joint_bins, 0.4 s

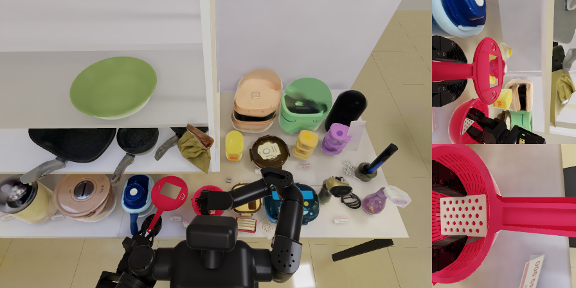R joints -88 -20 109 -123 30 23 81, 338 38 39, 30 -1 -95, 5 100 0, 63. L joints 92 23 30 -146 30 -24 -13, 224 274 159, 92 -34 -21, -35 -94 0, 26. Camera -126 -30 1321, 55 2 -83, 2 -100 -2

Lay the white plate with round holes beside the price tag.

121 125 118 117 121 131 138 120 128 128 128 128 128 128 128 0
